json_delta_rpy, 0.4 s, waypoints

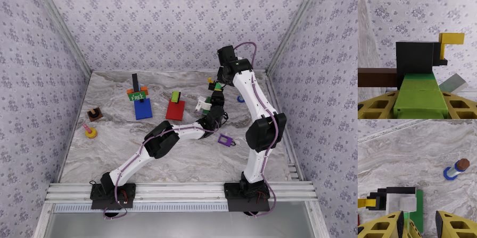R 465 -234 241, 55 -20 -81, -35 -94 0, 30. L 457 -195 153, 99 -14 4, -4 3 100, 31. Camera -169 -1 957, 50 0 -86, 0 -100 -1

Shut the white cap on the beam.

{"right": {"position": {"x": 7.5, "y": -1.5, "z": -29.0}, "rotation": {"roll": 0.5, "pitch": 2.6, "yaw": 1.5}}, "left": {"position": {"x": 0.0, "y": 0.0, "z": 0.3}, "rotation": {"roll": 0.0, "pitch": 0.0, "yaw": 0.1}, "grip": 0.21}}
